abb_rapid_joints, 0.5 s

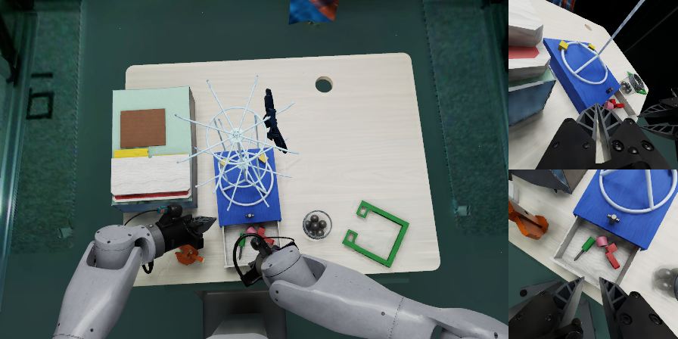R joints -86 -51 22 -104 65 40 -41, 194 -58 69, 20 18 -96, 52 -85 -5, 23. L joints 102 -69 -72 -76 -22 22 -40, 284 55 76, 31 -75 -59, -51 -65 56, 0. Camera 149 -38 1163, 23 -1 -97, -5 -100 0
T_ROB_R: MoveAbsJ [-86.2,-50.6,21.9,-103.9,64.7,39.7,-40.8], vmax, fine, tool0;
T_ROB_R: g_MoveTo 22.6;
T_ROB_L: MoveAbsJ [102.2,-68.8,-72.1,-75.8,-22.3,22.4,-40.1], vmax, fine, tool0;
T_ROB_L: g_MoveTo 0.0;

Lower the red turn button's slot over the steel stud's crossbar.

T_ROB_R: MoveAbsJ [-77.9,-45.0,14.5,-103.5,57.3,38.7,-28.3], vmax, fine, tool0;
T_ROB_R: g_MoveTo 23.2;
T_ROB_L: MoveAbsJ [103.5,-67.7,-73.0,-78.0,-22.8,23.2,-40.2], vmax, fine, tool0;
